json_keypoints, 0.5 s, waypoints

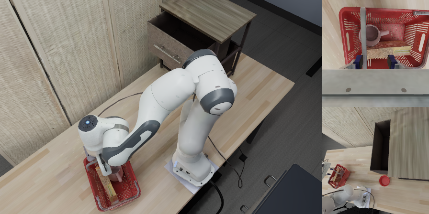R 198 343 236, -1 0 -100, -94 33 1, 52. Camera -330 514 1315, 42 -41 -81, -70 -71 0
{"arm": {"points": [199.6, 343.4, 356.3, 231.7, 331.1, 235.9, 164.1, 355.1, 236.8]}}

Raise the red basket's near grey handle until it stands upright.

{"arm": {"points": [67.6, 376.8, 344.8, 100.5, 364.4, 224.9, 35.1, 388.9, 224.7]}}
